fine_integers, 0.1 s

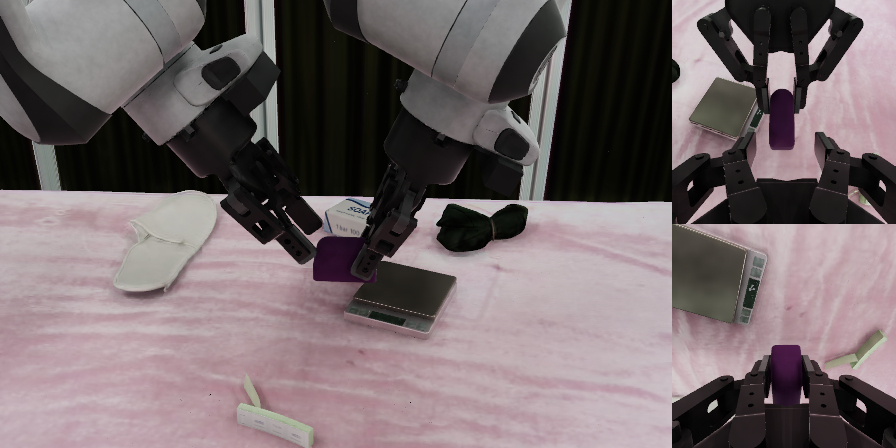R 517 -6 119, -3 42 -91, -100 -6 0, 25. L 510 58 141, 3 -64 -77, -100 -5 0, 52. Camera -133 -56 485, 88 11 -46, 13 -99 0
51715,-616,11883,-20475,19293,4501,2549,51010,5799,14136,18716,-17789,6705,5229

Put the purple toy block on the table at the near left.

51716,-629,11885,-20472,19302,4489,0,51379,4867,12880,18744,-17679,6780,5000
